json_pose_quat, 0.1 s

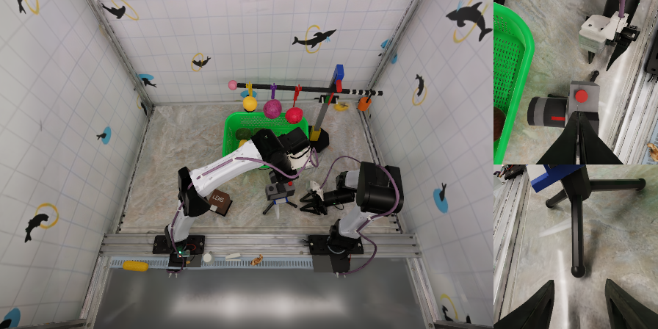R 156 -195 23, -3 86 -50, 94 -15 -31, 42. L 193 -117 218, 9 -34 -94, -96 -26 0, 0. Camera -177 1 945, 50 4 -87, 1 -100 -4
{"right": {"position": [0.156, -0.195, 0.023], "rotation": [0.416, -0.706, -0.502, -0.276], "gripper": 0.042}, "left": {"position": [0.193, -0.117, 0.218], "rotation": [0.109, 0.782, -0.597, 0.142], "gripper": 0.000}}

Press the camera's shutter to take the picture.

{"right": {"position": [0.160, -0.202, 0.040], "rotation": [0.430, -0.699, -0.490, -0.295]}, "left": {"position": [0.196, -0.131, 0.197], "rotation": [0.099, 0.789, -0.590, 0.140]}}
